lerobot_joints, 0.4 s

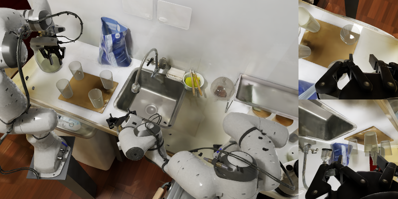R joints -16 -61 104 -134 -7 166 90, 152 118 164, 80 32 -50, -37 93 0, 89. L joints 5 1 -1 -125 0 106 2, 431 503 206, -36 -3 -93, -2 100 -2, 48. Camera -428 -56 1222, 53 2 -85, 4 -100 0
{"right_j1.pos": -15.9, "right_j2.pos": -61.0, "right_j3.pos": 104.2, "right_j4.pos": -134.1, "right_j5.pos": -7.3, "right_j6.pos": 166.5, "right_j7.pos": 90.3, "right_grip.pos": 100, "left_j1.pos": 4.6, "left_j2.pos": 1.4, "left_j3.pos": -0.9, "left_j4.pos": -125.3, "left_j5.pos": -0.2, "left_j6.pos": 105.5, "left_j7.pos": 1.8, "left_grip.pos": 54}

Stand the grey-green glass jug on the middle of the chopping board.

{"right_j1.pos": -15.9, "right_j2.pos": -61.0, "right_j3.pos": 104.2, "right_j4.pos": -134.1, "right_j5.pos": -7.3, "right_j6.pos": 166.5, "right_j7.pos": 90.4, "right_grip.pos": 100, "left_j1.pos": 6.0, "left_j2.pos": 1.3, "left_j3.pos": 0.6, "left_j4.pos": -121.2, "left_j5.pos": 2.9, "left_j6.pos": 111.2, "left_j7.pos": 13.0, "left_grip.pos": 55}
